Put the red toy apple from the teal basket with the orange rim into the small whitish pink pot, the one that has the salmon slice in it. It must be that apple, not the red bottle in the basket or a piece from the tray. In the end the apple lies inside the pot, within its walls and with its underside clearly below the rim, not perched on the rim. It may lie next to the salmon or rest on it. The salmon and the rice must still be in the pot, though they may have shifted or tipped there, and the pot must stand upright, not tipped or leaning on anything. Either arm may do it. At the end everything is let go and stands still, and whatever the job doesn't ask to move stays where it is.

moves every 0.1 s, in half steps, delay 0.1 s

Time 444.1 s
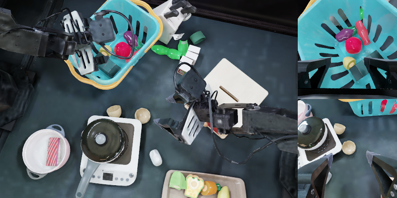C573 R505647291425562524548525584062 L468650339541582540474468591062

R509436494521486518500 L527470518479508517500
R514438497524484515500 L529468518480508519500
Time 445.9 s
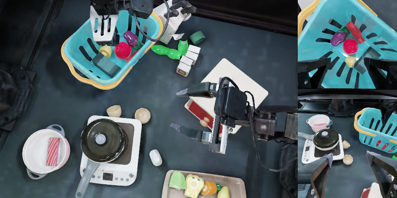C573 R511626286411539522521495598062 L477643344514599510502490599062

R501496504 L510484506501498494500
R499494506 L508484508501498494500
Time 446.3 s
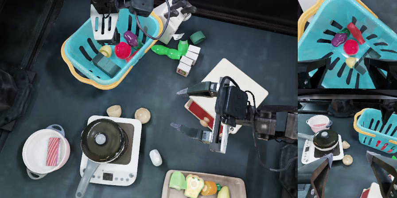C573 R511626286411539522522495597062 L478642344514598510501490599062

L504492501
L502494500
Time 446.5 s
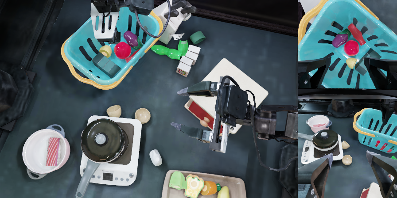C573 R511626286411539522522495597062 L478642345515598510501490599062

L502496500
L500496500
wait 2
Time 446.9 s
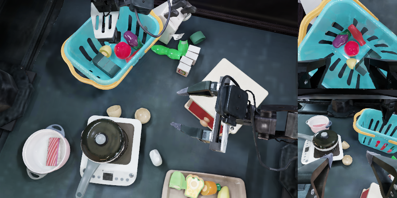C573 R511626286410539522522495597062 L479641345516598510501490599062

hold
hold
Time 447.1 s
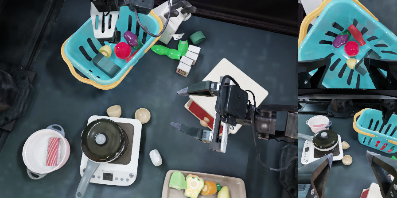C573 R511626286411539522522495597062 L479641345516598510501490599062

hold
L499528494500504500500
L498556490500510502500
L493580489500514502500
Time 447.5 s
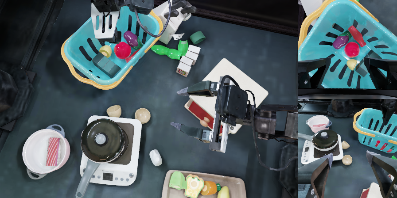C573 R511626286411539522522495597062 L479641345517598510501489599062

L491594490499514504500
L491584490499512506500
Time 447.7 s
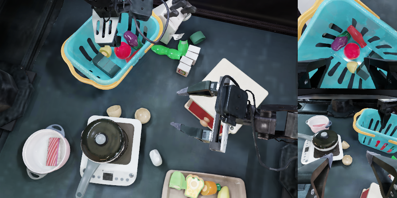C573 R511626286411539522522495597062 L479648345519598511505488599062

L490574494498506507500
L491570496498502507500
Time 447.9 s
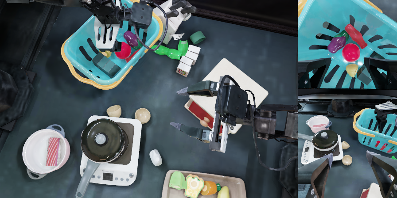C573 R511626286411539522522495597062 L479653344520597510508488599062

L489564498
L489558498
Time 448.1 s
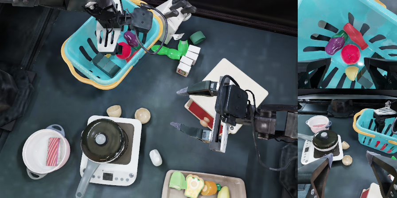C573 R511626286410539522522495597062 L480657344520598510509488599062

L487542499
L487540499
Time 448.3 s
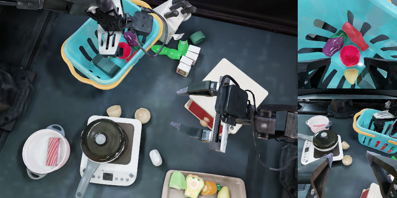C573 R511626286410539522522495597062 L480660344520598510509488599062

L487538499
L485538499
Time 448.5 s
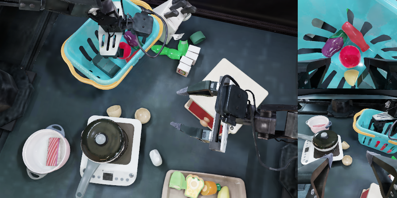C573 R511625286410539522522495597062 L480662344520598510509488599062

L485538499
L485538499
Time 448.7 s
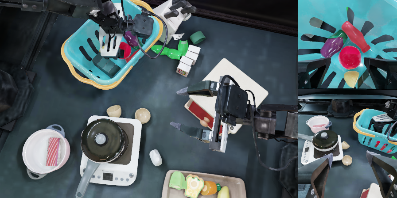C573 R511625286410539522522495597062 L480663345520598510509488599062

L485538499
L485534497
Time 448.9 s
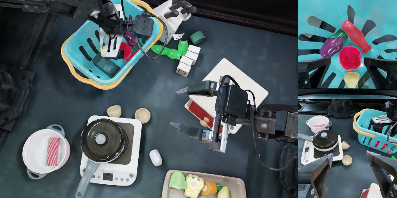C573 R511625286410539522522495597062 L480665345520598510509488599062

L485528497
L485522497
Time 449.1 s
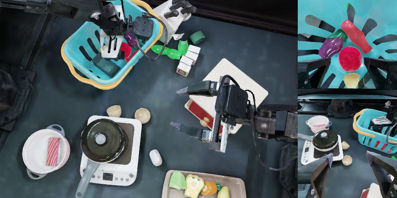C573 R511625286410539522522495597062 L480666345520598510509488599062

L485520497
L485520497
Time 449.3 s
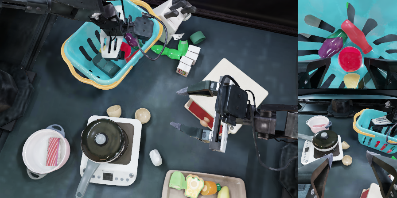C573 R511625286410539522522495597062 L480666345520598510509488599062

L489516498
L493508498
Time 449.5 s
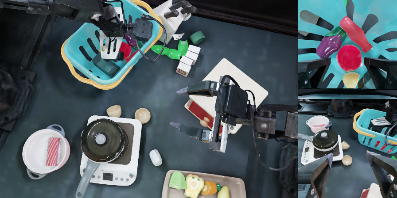C573 R511625286410539522522495597062 L479668345518598509509489599062

L496504499
hold
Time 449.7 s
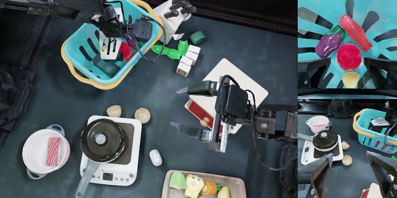C573 R511625286410539522522495597062 L478668345517598509509489599062

hold
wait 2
L500500500500502500460
